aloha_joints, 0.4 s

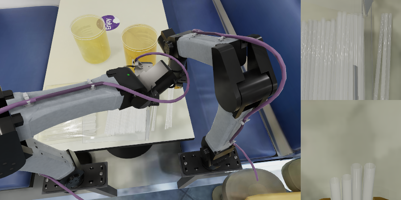R joints 16 99 64 -51 0 29, 300 -142 54, 7 2 -100, -22 -97 -3, 21. L joints -62 85 63 -46 -28 -49, 221 -24 142, 57 -7 -82, -13 -99 -1, 2. Camera -122 -9 696, 49 -6 -87, -12 -99 0
[-1.083, 1.487, 1.091, -0.799, -0.491, -0.853, 0.02, 0.287, 1.728, 1.123, -0.897, 0.003, 0.510, 0.23]

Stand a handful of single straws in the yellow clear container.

[-1.083, 1.487, 1.091, -0.799, -0.491, -0.853, 0.00, 0.293, 1.724, 1.153, -0.952, 0.033, 0.521, 0.22]
